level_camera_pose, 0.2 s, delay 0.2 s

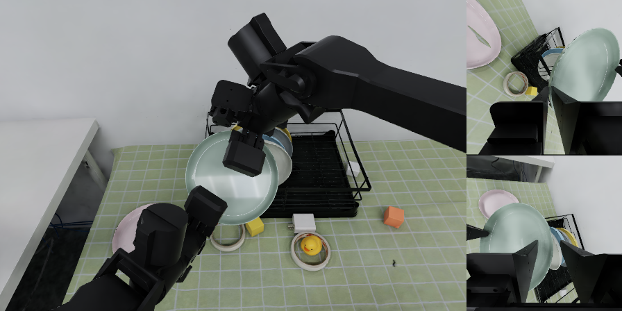R -3 368 389, -39 80 45, 29 -36 89, 37. L -73 483 273, 30 51 81, 47 -82 33, 3. Camera 663, -3 74 67, 100 4 0
R499592347461580545529464589037 L482621318530551581547418533003

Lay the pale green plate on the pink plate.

R500590346461580545529464589036 L482621318530551581547418533000
